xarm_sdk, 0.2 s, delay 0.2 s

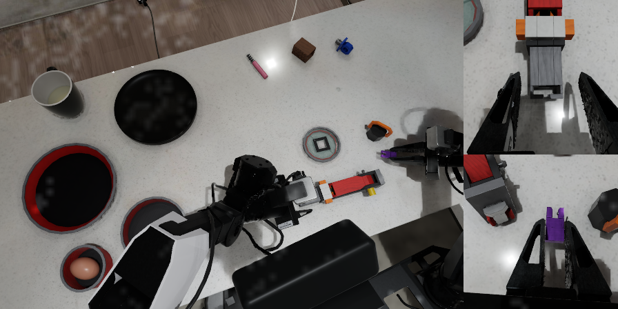R 244 -380 39, 47 67 -57, 82 -58 0, 16. L 241 -144 35, -13 -81 -57, -99 17 -1, 48. Camera 186 51 718, 29 -13 -95, -41 -91 0
right.set_servo_cartesian([244.3, -380.3, 38.8, 179.9, -55.3, 54.9])
right.set_gripper_position(131)
left.set_servo_cartesian([240.6, -144.0, 34.8, -179.4, -55.0, -100.1])
left.set_gripper_position(406)

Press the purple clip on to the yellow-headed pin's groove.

right.set_servo_cartesian([244.4, -380.3, 38.7, 179.9, -55.3, 54.9])
right.set_gripper_position(0)
left.set_servo_cartesian([239.0, -155.7, 25.7, -179.5, -54.7, -99.7])
left.set_gripper_position(400)
